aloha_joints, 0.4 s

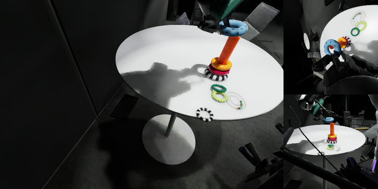R joints 58 31 -43 -100 -23 107 30, 600 66 236, 0 -70 -72, 3 72 -70, 28. Camera 265 536 423, 62 -29 -73, -42 -91 1
[1.008, 0.534, -0.743, -1.744, -0.397, 1.874, 0.530, 0.32]

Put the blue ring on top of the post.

[0.996, 0.518, -0.760, -1.776, -0.435, 1.878, 0.514, 0.12]
